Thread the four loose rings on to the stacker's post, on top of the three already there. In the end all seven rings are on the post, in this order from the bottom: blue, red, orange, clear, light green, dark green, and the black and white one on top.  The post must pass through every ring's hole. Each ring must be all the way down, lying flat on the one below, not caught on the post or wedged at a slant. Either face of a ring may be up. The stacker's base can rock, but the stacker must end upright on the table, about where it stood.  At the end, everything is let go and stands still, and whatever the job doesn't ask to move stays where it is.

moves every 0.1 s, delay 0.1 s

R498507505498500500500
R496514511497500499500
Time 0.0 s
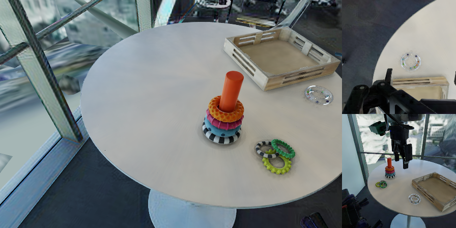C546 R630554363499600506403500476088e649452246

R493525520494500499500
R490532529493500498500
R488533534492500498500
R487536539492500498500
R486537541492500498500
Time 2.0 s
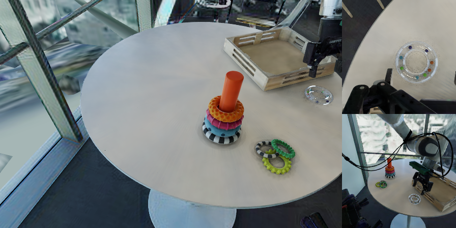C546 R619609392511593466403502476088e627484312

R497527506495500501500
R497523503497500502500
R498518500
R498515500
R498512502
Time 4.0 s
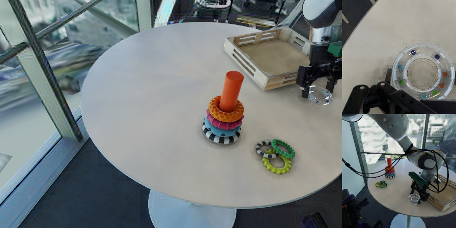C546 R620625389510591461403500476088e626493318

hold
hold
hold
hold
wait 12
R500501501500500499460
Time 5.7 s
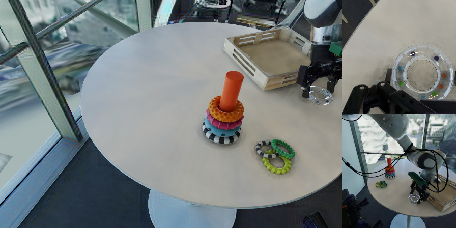C546 R620625388509591461403499476088e626493318

R500501501500500499460
R500501501500500499460
R500501501500500499460
R500501501500500499460
R500501501500500499460
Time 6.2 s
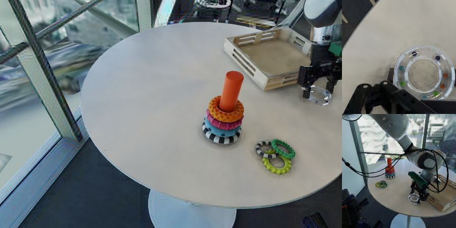C546 R620625388509592461403499476083e626492317

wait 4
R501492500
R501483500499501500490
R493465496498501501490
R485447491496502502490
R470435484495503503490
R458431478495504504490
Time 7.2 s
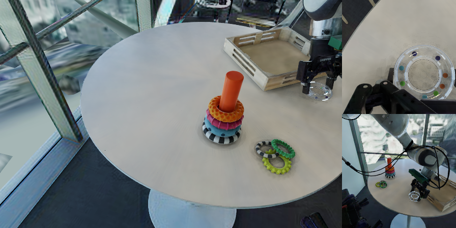C546 R617619389509591460403499476078e625491316

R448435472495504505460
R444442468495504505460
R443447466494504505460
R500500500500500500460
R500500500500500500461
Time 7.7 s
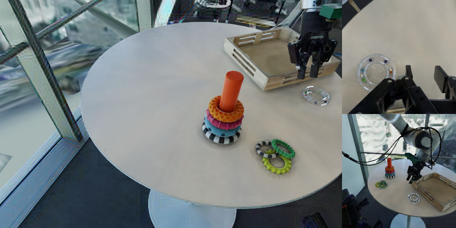C546 R598600383504590457402495479033e623483310

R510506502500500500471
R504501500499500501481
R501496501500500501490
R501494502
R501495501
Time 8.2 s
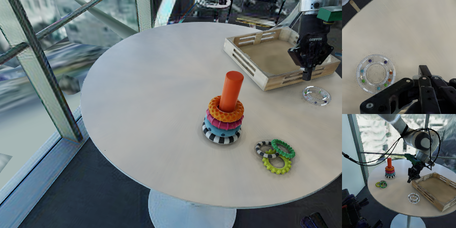C546 R599602383505590456402496480000e622483310

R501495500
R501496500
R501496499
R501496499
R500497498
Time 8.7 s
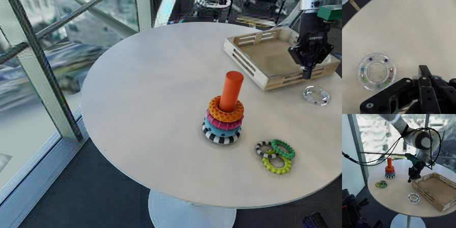C546 R599601384505590457402496480000e623483310

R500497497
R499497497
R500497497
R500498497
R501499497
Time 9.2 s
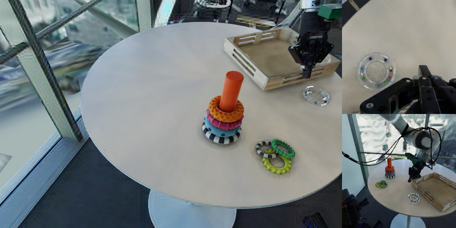C546 R599601384504590457402495480000e623483310

R501500497
R501500498
R501500498
hold
hold
R510501504500497500540
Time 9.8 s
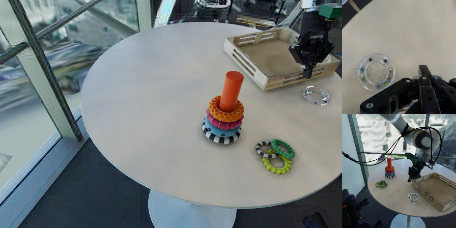C546 R599600384504590456402495480000e623483310

R519501509499495499540
R531504515498491498540
R538508522497488497540
R537511527497487496540
R531524527496484495540
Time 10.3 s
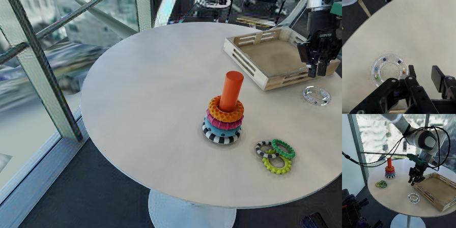C546 R608600385509589455404495471035e625484312

R524534525496480494540
R514544519496481494540
R506549514496483495531
R500537512498489496521
R499531511500493497512
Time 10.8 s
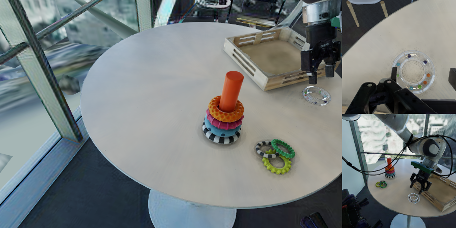C546 R617611389522585453412497453080e624493318

R499526511501496498500
R501525509502497498500
R502526508503498498500
R502524508503498499500
R502522506503498499500
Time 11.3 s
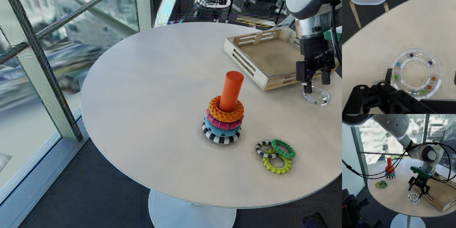C546 R617618388525584452414497450088e623498320

R503519504503498499500
R504517503503498499500
R504514504503499499500
R504513502503499499500
R505513501503499499500
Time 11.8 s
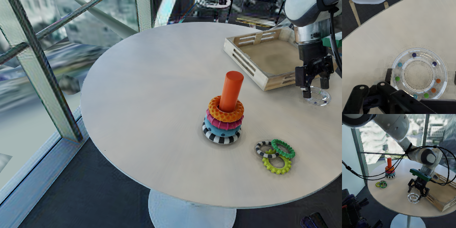C546 R618622387525584452414497449088e622500320

R506513499503499499500
R505511501503499499500
R505508503503499499500
R504505505504499499500
R503504506504499499500
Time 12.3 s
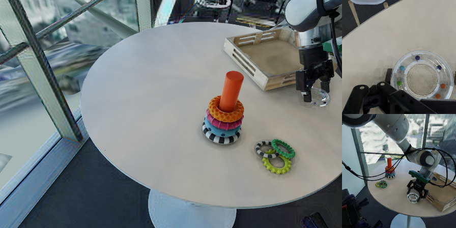C546 R618624385525584452414497449088e623500320

R503504505504499499500
R503503505503499499500
R503502503
R502501502
hold
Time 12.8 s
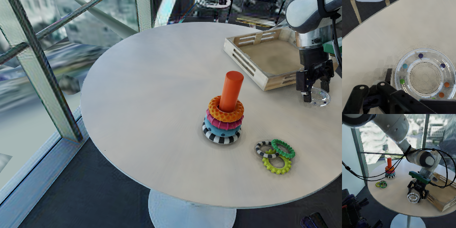C546 R619625386526585454414498449088e623499320

hold
hold
hold
hold
hold
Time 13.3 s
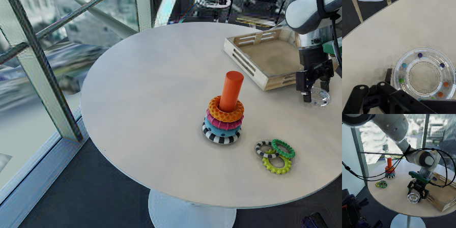C546 R619625386527585454414499448088e622499320

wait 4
R499500500500500500460
R499500500500500500460
R499500500500500500460
R499501500500500500460
R499501500500500500460
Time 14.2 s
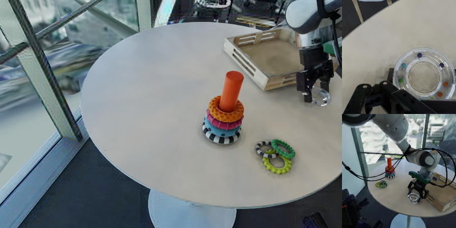C546 R619625386527585455414499448083e622499320

R499501500500500500460
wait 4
R500491500500501500490
R499482500499502501490
R491464497498505501490
R484448492496509502490
R469439485495511503490
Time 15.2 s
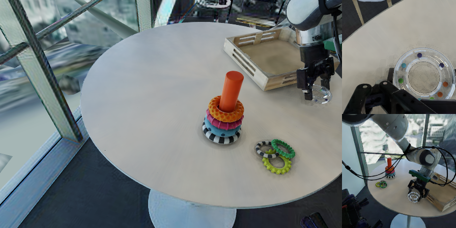C546 R619621386526585454414499449083e622497319

R457437481494512504490
R447441478494511504490
R442447475494511504490
R440452475494511503490
R440455475493511503490
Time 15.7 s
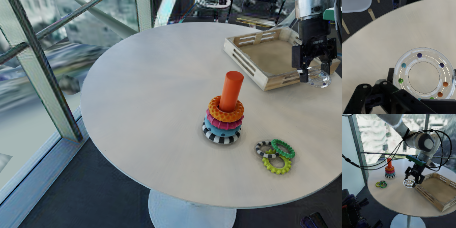C546 R603601380517584448408494460083e621488313

R440455475493511503490
R441455476493511504490
R441454477493512504490
R442453477493512504490
R447457480494510503490
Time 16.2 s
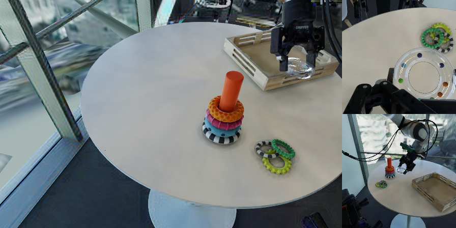C546 R580586370507581442404489473083e618484309

R452462482495508503490
R456466483495507502490
R456472483494508502490
R455475483494508503490
R454478483494508503490
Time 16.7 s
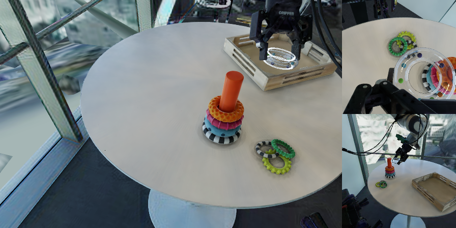C546 R563576364499579439403485483083e616482306

R455483483494508503490
R457488485494507503490
R462492488495506502490
R467495492495506502490
R471499496496505502490
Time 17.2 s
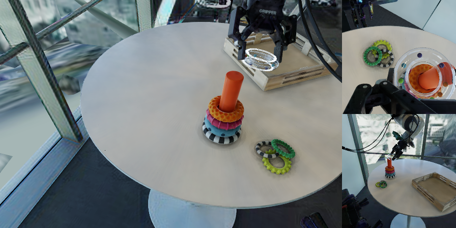C546 R549572356493576435402483491083e613482305

R475502499497505503490
R478504501498504503490
R480504502498504503490
R483502502498503502490
R485503502498502502490
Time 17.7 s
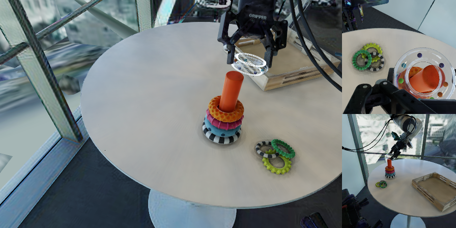C546 R543573354490575434402482495083e612483305

R486504502498502502490
R486506502498502502490
R486505502499502502490
R488503503499502502490
R489500503499502502490
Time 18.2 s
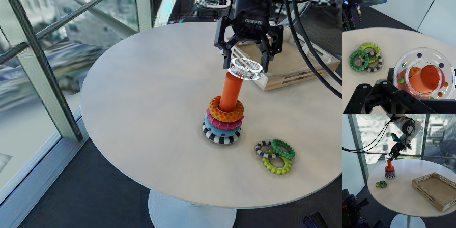C546 R541576353490575434402482495083e611484305

R490499503499502502490
R491498503498502502490
R491498503498502502490
R492498504
R494499504
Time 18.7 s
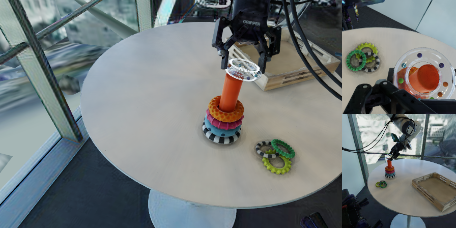C546 R539576354488574434402481496083e611485306

R497499503
hold
R501498499
R502497498
R502497497
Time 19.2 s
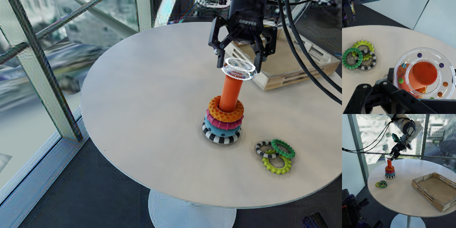C546 R538576355487574434402480497083e610486307

R502498498
R502499499
hold
hold
hold
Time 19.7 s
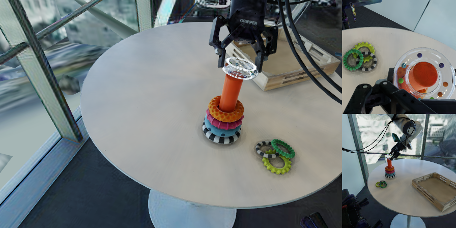C546 R539576354488573433402481497083e610486307

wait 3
R498500497
R496501495
R496501495
R496501494
R495502493
R496502494
R496504493502501499490
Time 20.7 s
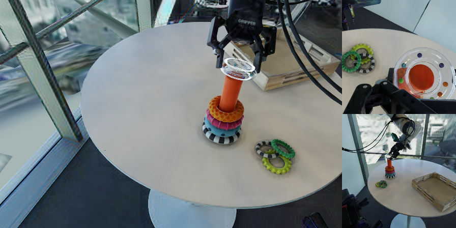C546 R537575353488573433402480497083e610486307

R496506493503501499490
R497509494505501497490
R499512497508501495490
R501511498508501495490
R505512500509500494490
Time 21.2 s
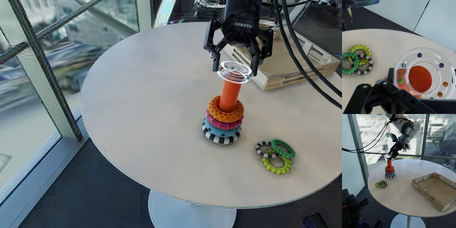C546 R535577352488574433402482497083e609486306

R508512501510500493490
R509511503510500493490
R509511502510500493490
R508511502510500492490
R508511501509500493490
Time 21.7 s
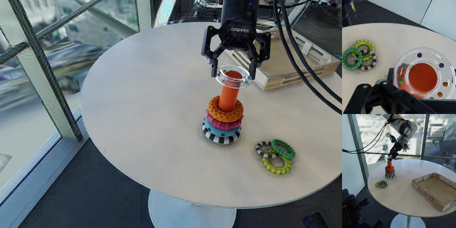C546 R535580352493578438401489497083e608486305

R507511500508499493490
R507512500508499494490
R506511501508499494490
R506512501506500496490
R506513501505500497490
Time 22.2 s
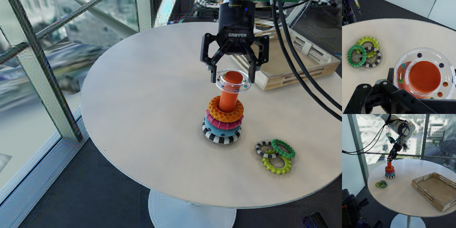C546 R536583352498581441400495496083e606486303

R506513502504500498490
R506514503504499498490
R505515503504499498490
R504515503504499499490
R503516503504499499490
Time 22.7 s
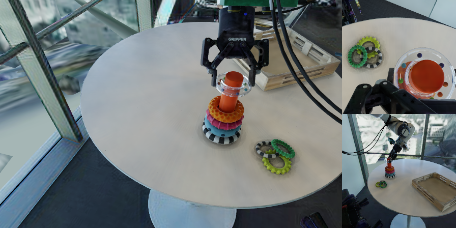C546 R536585351499581441400496497083e606486303

R503517503504499499490
R503516503504499499490
R503517503504498499490
R503517502504498499490
R503516503504498499490
